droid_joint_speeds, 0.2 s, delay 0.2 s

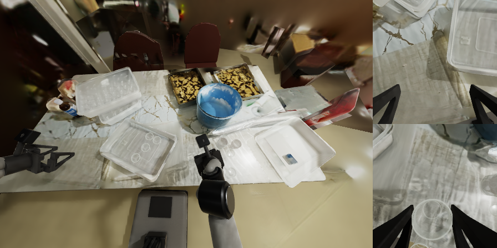R joints 16 44 17 -138 5 78 -44, 457 -310 130, 43 17 -89, 38 -93 1, 46. L joints 15 39 24 -146 31 89 -18, 452 285 187, 51 -14 -85, -26 -97 0, 89. Torso joints 669. Base. Camera 371 -246 621, 45 3 -89, 3 -100 -2

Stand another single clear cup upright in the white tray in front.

[-0.65, 0.31, -1.21, 0.04, 0.29, -0.36, 0.27, 0.50, 0.00, 0.00, 0.00, 0.00, 0.00, 0.00, 0.00, 0.00, 0.000, 0.000, 0.000, 0.00]
